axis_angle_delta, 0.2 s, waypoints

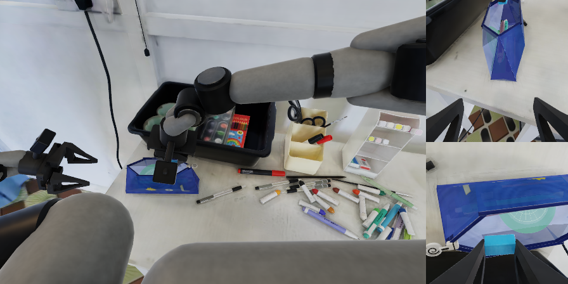R 397 165 98, 8 19 -98, 5 98 20, 27. L 388 382 71, 9 -91 -40, -100 -10 0, 69. Base. Camera 63 61 512, 69 0 -72, -1 -100 -1

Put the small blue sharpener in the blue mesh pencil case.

right position: 0.2 0.6 -2.6; rotation: 0.87 -0.49 -0.03 0.3; gripper: 0.0
left position: 0.0 0.0 0.1; rotation: -0.33 0.32 -0.89 0.9; gripper: 7.0
base: 0.0 0.0 0.0
